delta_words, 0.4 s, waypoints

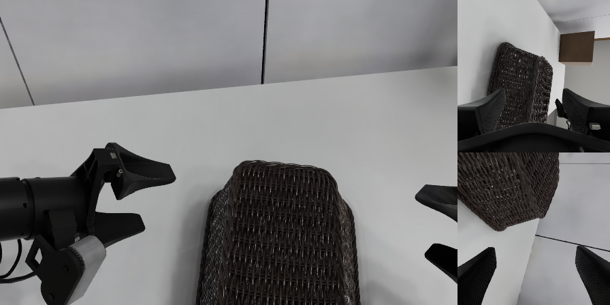R 216 468 300, -63 39 68, -31 -92 24, 80. L -88 459 328, 78 46 42, 46 -88 12, 79. Camera 613, 0 76 65, 100 0 0

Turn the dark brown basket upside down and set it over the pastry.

done
